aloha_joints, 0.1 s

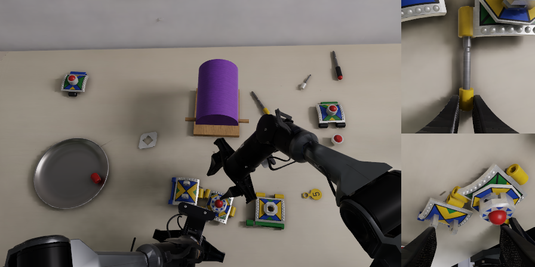R joints 23 111 -66 40 55 69, 245 -23 86, -24 49 -84, -90 -44 0, 61. L joints -76 103 -41 25 29 -79, 121 44 18, 25 -4 -97, -31 -95 -4, 12. Camera 10 -1 872, 43 3 -90, 1 -100 -3
[-1.319, 1.790, -0.715, 0.445, 0.511, -1.373, 0.13, 0.402, 1.937, -1.149, 0.705, 0.967, 1.203, 0.62]

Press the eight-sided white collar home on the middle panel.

[-1.319, 1.790, -0.715, 0.444, 0.511, -1.373, 0.00, 0.405, 1.889, -1.085, 0.676, 0.959, 1.194, 0.62]
